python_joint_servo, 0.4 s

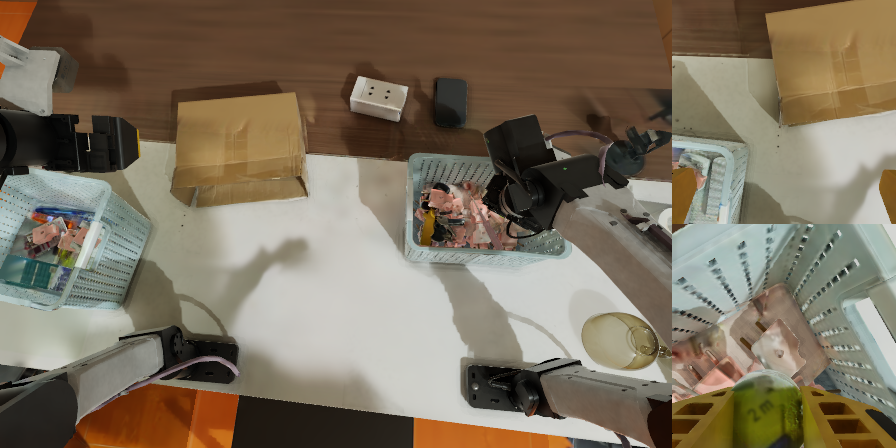R joints 19 88 63 -52 23 46, 314 -269 115, 33 -30 -90, -52 -85 9, 30. L joints 14 76 99 -83 7 12, 277 358 320, 51 1 -86, 1 -100 0, 94. Camera 53 0 719, 31 6 -95, 8 -100 -4
right.servo_j([0.331, 1.529, 1.095, -0.902, 0.409, 0.811])
right.gripper.move(0.030)
left.servo_j([0.239, 1.329, 1.726, -1.447, 0.123, 0.202])
left.gripper.move(0.094)

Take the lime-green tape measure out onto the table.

right.servo_j([0.432, 1.465, 1.284, -1.134, 0.437, 0.895])
right.gripper.move(0.000)
